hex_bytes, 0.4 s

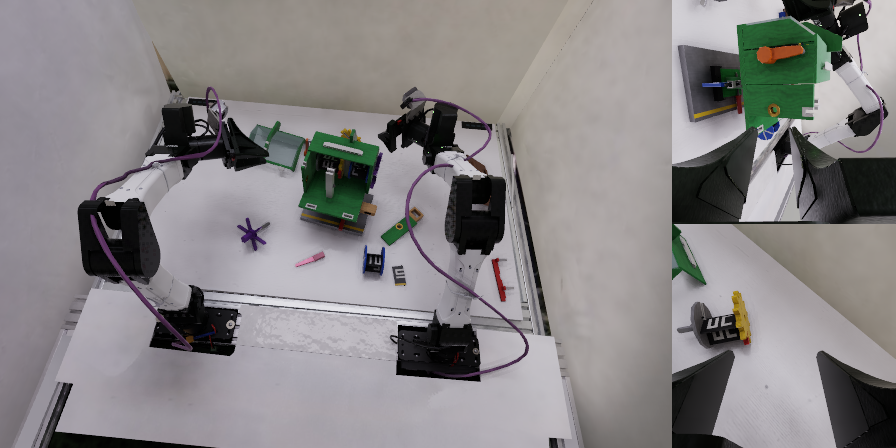R 177 778 733, -63 24 74, 75 -5 66, 80. L -172 695 559, 88 28 39, 35 -93 -12, 33. Camera 922, 2 88 47, 100 -2 0

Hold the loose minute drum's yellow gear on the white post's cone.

6397048B687C8557BE13A8008008008008008009C6
